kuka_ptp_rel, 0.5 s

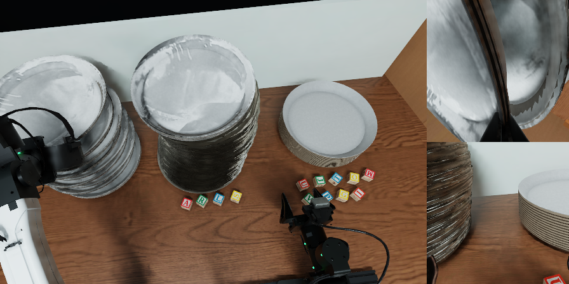R joints 2 0 0 -4 -2 5, 243 -235 176, 99 6 -8, 6 -100 -6, 92. L joints 19 89 107 -66 -6 101, 359 403 353, 58 34 -74, -76 -8 -64, 4. Camera 54 11 912, 46 -3 -89, -10 -99 -2

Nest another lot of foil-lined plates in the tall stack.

L: PTP_REL {A1 -2.10, A2 6.20, A3 20.35, A4 -13.01, A5 0.04, A6 -0.01}
L: GRIP(0.1)
